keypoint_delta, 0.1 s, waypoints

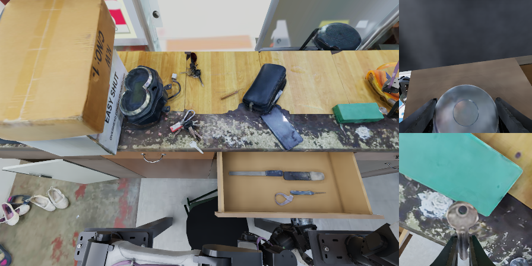R 631 527 275, 0 100 0, 84 0 54, 9. L 369 703 -73, 90 15 42, -16 99 0, 49. Camera 797, -1 93 37, 100 1 0

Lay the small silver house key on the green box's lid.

R497505539510501499486500508 L500501501503479499497517497
